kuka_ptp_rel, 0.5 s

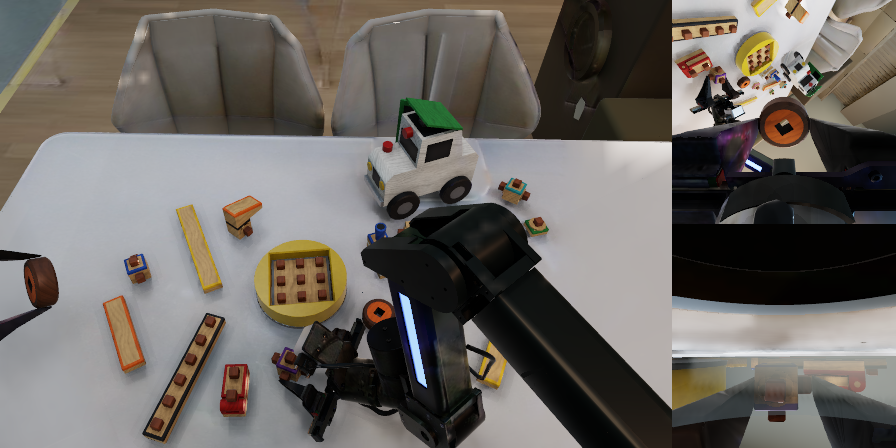R joints 32 165 53 85 -26 -16, 313 52 18, 42 80 -42, -88 47 1, 42. L joints 35 110 61 -52 64 149, 324 306 266, 47 -77 -43, 76 10 64, 51. Camera 5 27 702, 64 -7 -76, -11 -99 0

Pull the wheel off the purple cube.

R: PTP_REL {A1 0.00, A2 -0.05, A3 0.05, A4 -0.11, A5 -0.06, A6 0.20}
R: GRIP(63.0)
L: PTP_REL {A1 0.03, A2 1.10, A3 -1.33, A4 2.00, A5 -1.10, A6 1.21}
L: GRIP(10.9)
